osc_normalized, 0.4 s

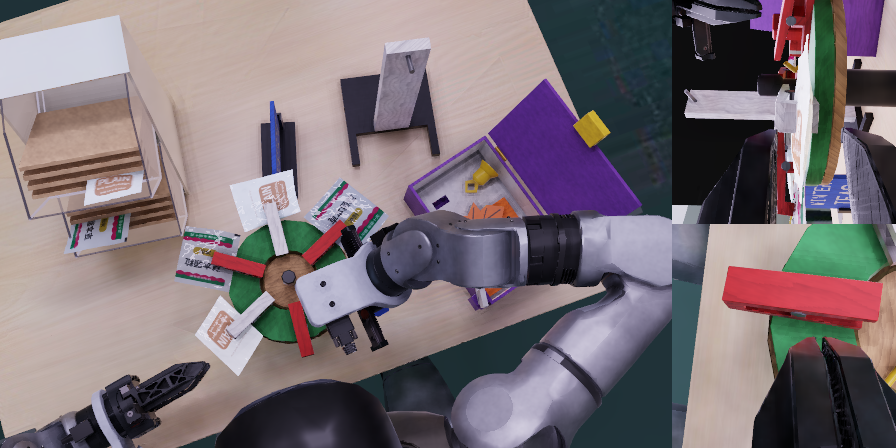R 165 -39 143, -6 64 -77, 100 7 -1, 0. L 153 108 108, 17 -99 0, -2 0 -100, 20. Camera 93 -26 968, 19 -7 -98, -34 -94 0

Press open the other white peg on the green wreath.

[-0.010, 0.054, -0.066, 0.008, 0.005, -0.058, 1.00, 0.132, 0.156, 0.010, 0.143, 0.135, 0.304, 0.52]
